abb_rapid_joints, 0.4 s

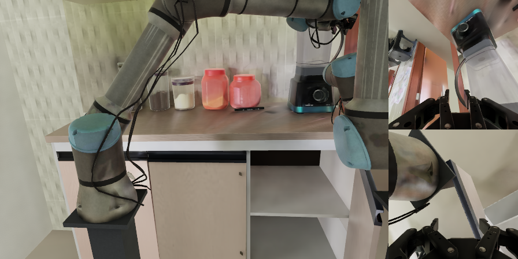R joints 86 -83 137 40 110 -145, 168 -349 650, -8 -34 -94, 60 73 -32, 87. L joints 22 -52 57 -148 -62 -13, 580 -357 1016, 70 -47 -54, 61 78 10, 35. Camera -581 55 1019, 94 14 -31, 12 -99 -6
T_ROB_R: MoveAbsJ [86.5,-83.4,136.9,40.2,110.5,-144.5], vmax, fine, tool0;
T_ROB_R: g_MoveTo 87.2;
T_ROB_L: MoveAbsJ [22.3,-52.0,57.3,-147.8,-62.2,-12.6], vmax, fine, tool0;
T_ROB_L: g_MoveTo 35.4;

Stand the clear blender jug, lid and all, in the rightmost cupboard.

T_ROB_R: MoveAbsJ [86.5,-83.3,136.8,40.2,110.5,-144.5], vmax, fine, tool0;
T_ROB_R: g_MoveTo 87.6;
T_ROB_L: MoveAbsJ [24.7,-44.3,48.5,-147.4,-64.2,-11.0], vmax, fine, tool0;
T_ROB_L: g_MoveTo 34.6;
